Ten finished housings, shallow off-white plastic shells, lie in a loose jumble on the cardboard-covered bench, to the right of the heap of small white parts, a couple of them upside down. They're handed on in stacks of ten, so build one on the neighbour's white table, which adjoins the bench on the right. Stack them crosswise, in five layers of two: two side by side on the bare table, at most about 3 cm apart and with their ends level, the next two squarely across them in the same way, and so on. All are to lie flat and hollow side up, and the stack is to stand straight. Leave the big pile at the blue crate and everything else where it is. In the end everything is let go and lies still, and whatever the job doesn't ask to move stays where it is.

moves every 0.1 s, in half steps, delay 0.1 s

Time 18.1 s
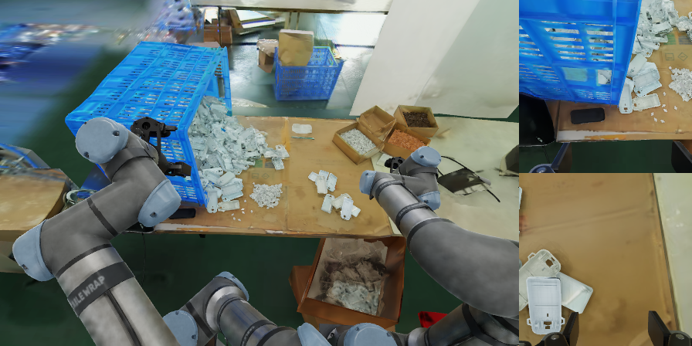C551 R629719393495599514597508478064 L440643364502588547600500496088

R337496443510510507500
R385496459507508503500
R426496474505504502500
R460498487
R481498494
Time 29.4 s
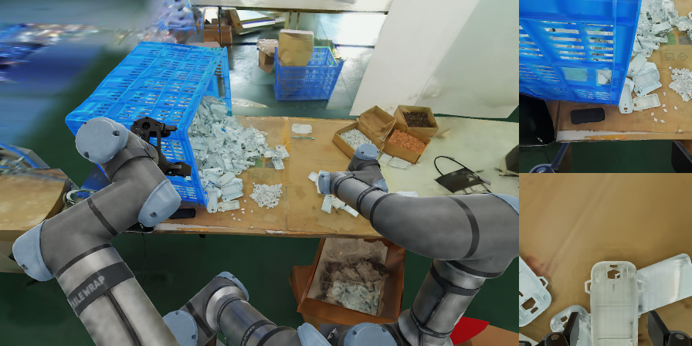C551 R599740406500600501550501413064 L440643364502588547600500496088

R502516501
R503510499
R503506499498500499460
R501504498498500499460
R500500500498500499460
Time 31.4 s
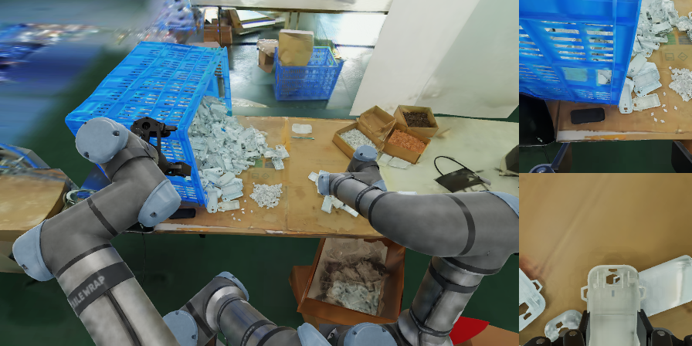C551 R600740406500600500550500413044 L440643364502588547600500496088

R652430484500526500490
R688446481500534500490
R709464477500544500490
R721478476500550500490
R725490476500556500490
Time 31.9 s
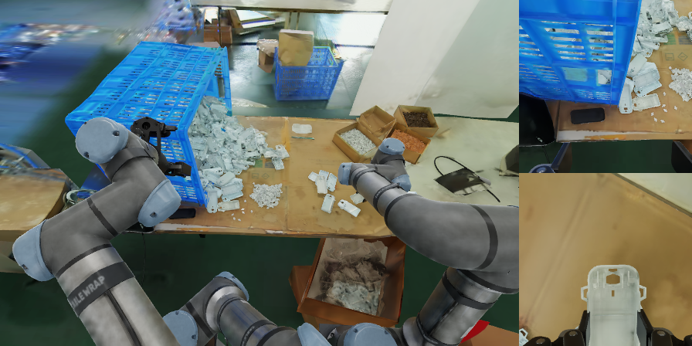C551 R619731404500600500540500408044 L440643364502588547600500496088

R728496475500558500490
R729502473500558500490
R729506473500556500490
R713524475500546500490
R695540475500540500490
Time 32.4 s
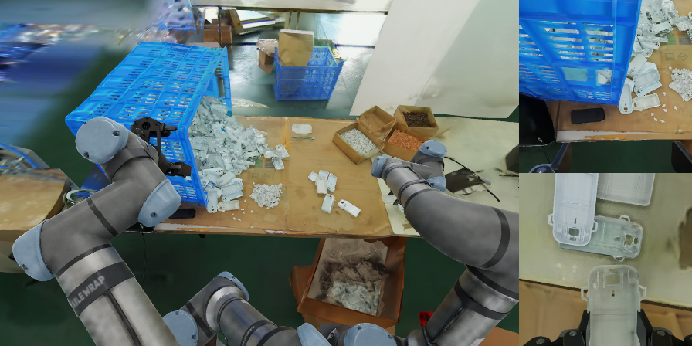C551 R652730401500600500512500401044 L440643364502588547600500496088

R644556481500526500490
R598564487500516500490
R558552493500510500490
R529538498
R515522500
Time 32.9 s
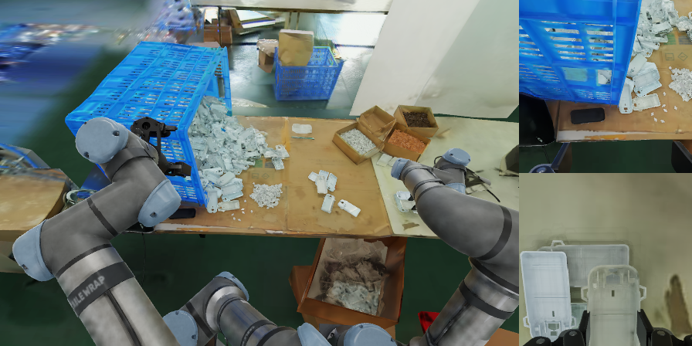C551 R675736398500600500496500400044 L440643364502588547600500496088

R506512501
R504508502
R502506501
R502504501
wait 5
R502512501
R502522501
R500522500
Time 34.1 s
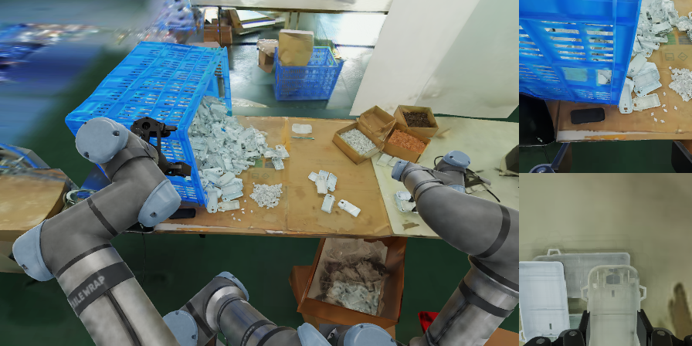C551 R677739398500600500494500400044 L440643364502588547600500496088

R500522500
R499516497
R499510497
R499506497498498499514
R499502497498498499509
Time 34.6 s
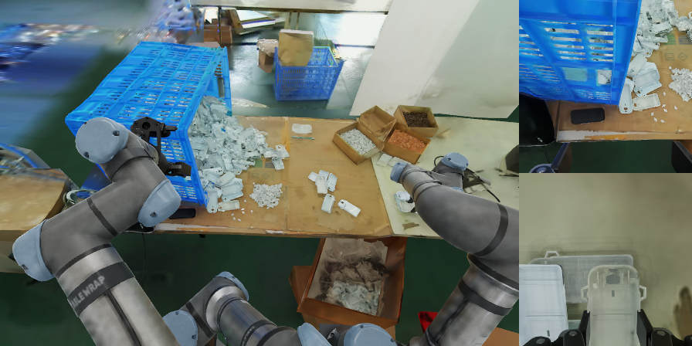C551 R678742398500600500494500400044 L440643364502588547600500496088

R498478499498498499509
R498452499500500500509
R486402502500488500516
R478356505501476498511
R439342514503458499512
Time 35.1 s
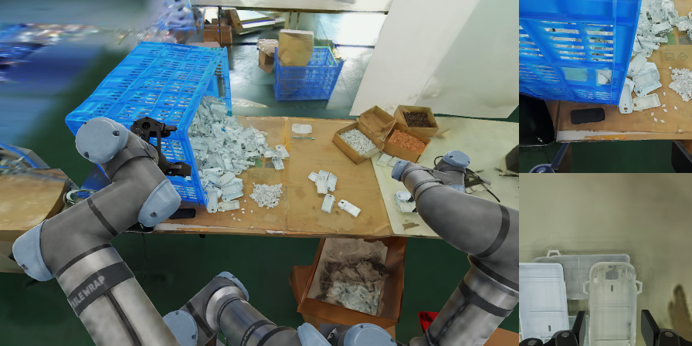C551 R677737398500600499496500400053 L440643364502588547600500496088

R404338523503444499511
R361372532503428499500
R329404540503418499500
R305440544503408499500
R292466545501402498500
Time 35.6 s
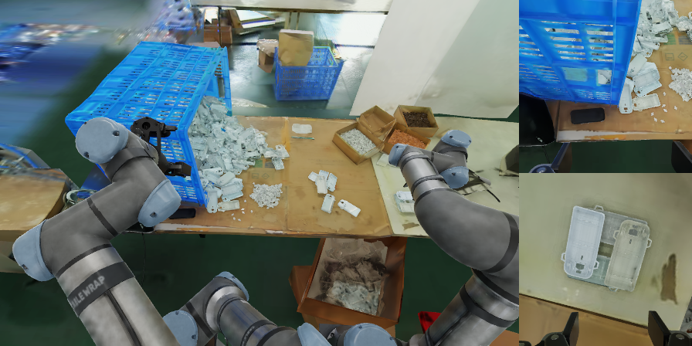C551 R663717402501600501525501403064 L440643364502588547600500496088

R286482547501398498500
R284490548501394498500
R284494548501394498500
R283496545502394496500
R283496545503398497500
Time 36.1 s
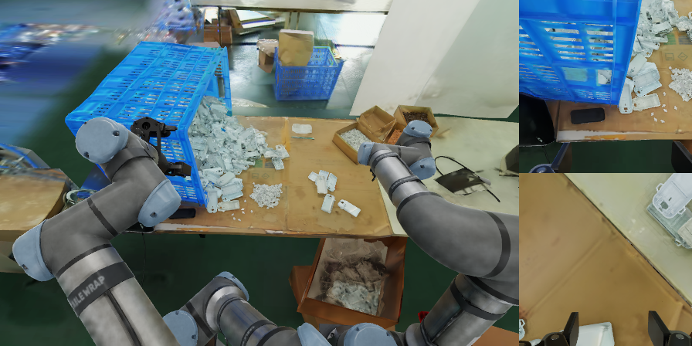C551 R631714409501600502571501429064 L440643364502588547600500496088

R283496545503400497500
R282496547503408497500
R282498547502414496500
R301498543501430498500
R323498539501442498500
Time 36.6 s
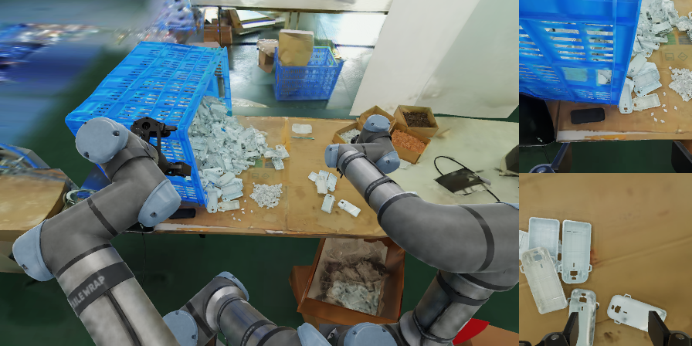C551 R599714417501600504596500472064 L440643364502588547600500496088

R374500527501462498500
R418500516501476498500
R453500507500486500500
R477500503500494500500
R488498501
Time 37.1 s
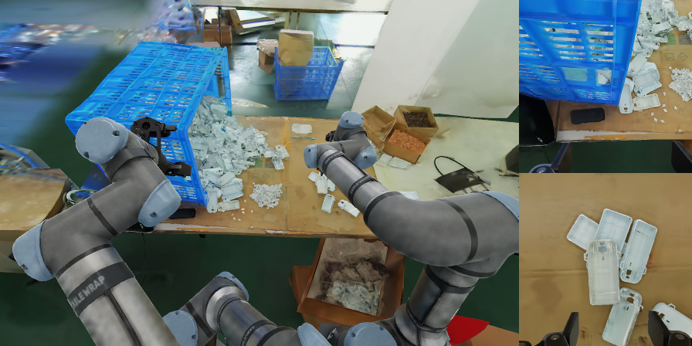C551 R581714421501600505600499491064 L440643364502588547600500496088

R493498501
R496498500
R496500498
R496500498
R496500498
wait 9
R498536499
R497574497499498497500
R495616498
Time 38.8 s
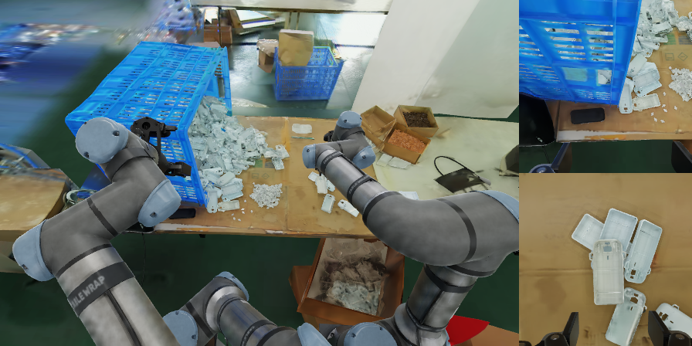C551 R580714421501600504600499492064 L440643364502588547600500496088

R496650498
R498642499
R500628500
R500596500
R502570501
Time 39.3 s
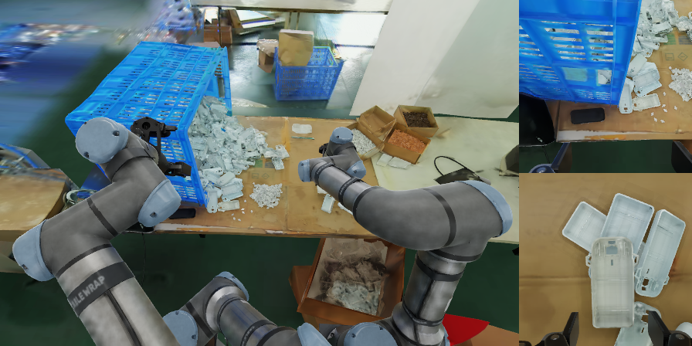C551 R579733420502600504600499493064 L440643364502588547600500496088

R502544501
R502526501
R502514501
R502508501
R502504501498500499460
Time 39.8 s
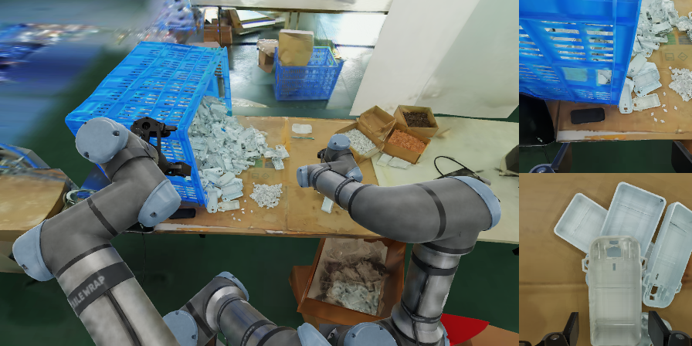C551 R579740421502600504600498493064 L440643364502588547600500496088

R500502500498500499460
R500500500500500500460
hold
R500496500500500500460
R500496500500500500460
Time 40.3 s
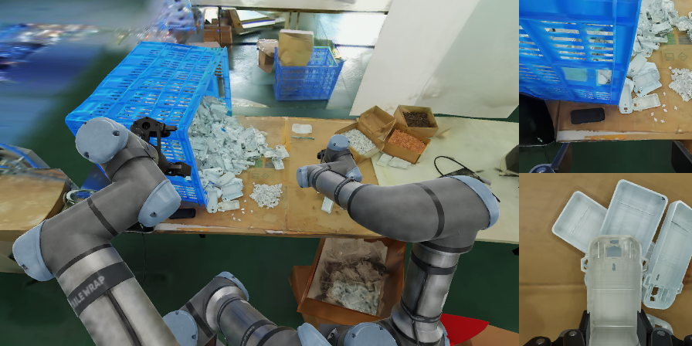C551 R579741421502600504600498493044 L440643364502588547600500496088

R500496500500500500460
R500496500500500500460
hold
hold
hold
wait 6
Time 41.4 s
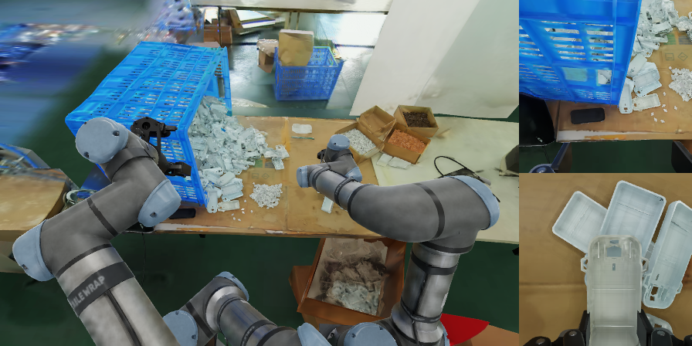C551 R579740420502600503600498493044 L440643364502588547600500496088

R502478501
R503456499
R543432491
R584416483
R630428473
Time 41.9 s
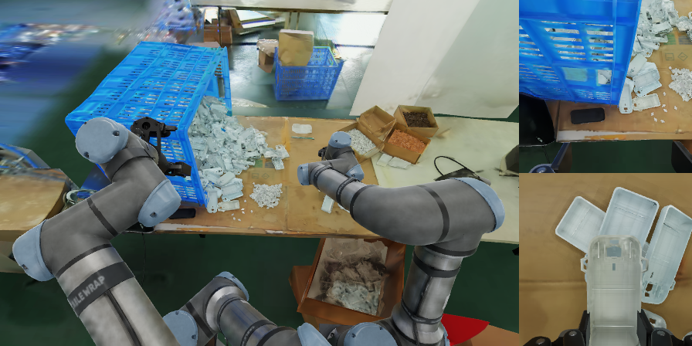C551 R581736420502600504600498493044 L440643364502588547600500496088

R665444464497498501490
R687464459
R699480455
R707490454
R709496453
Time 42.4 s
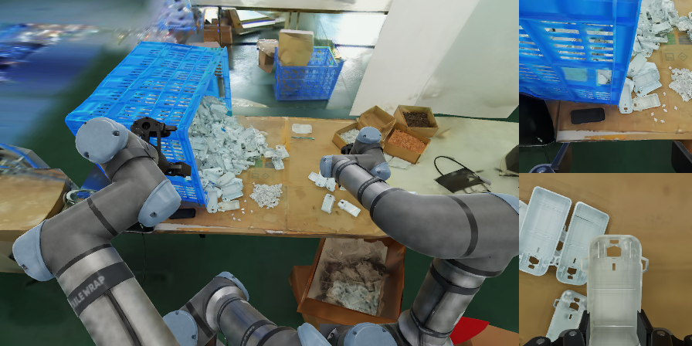C551 R605728416502600503600498494044 L440643364502588547600500496088

R711498454497498501490
R711500454
R709502453495498502490
R709502453
R709504453
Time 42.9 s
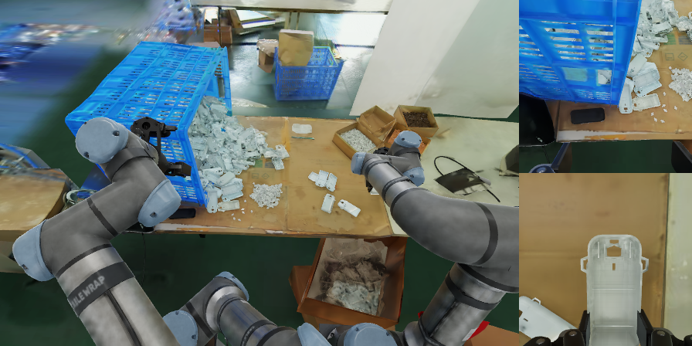C551 R636726409502600502600499494044 L440643364502588547600500496088

R709504453
R712508452497498503490
R712514452
R692532457
R673550461
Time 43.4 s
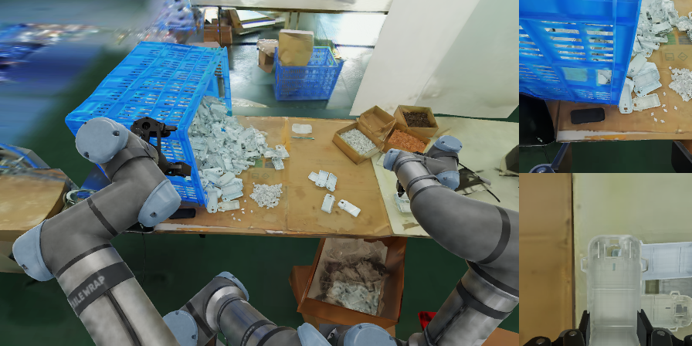C551 R668726403501600501600499495044 L440643364502588547600500496088

R623560470
R581566479
R547554488
R523538493
R511526496
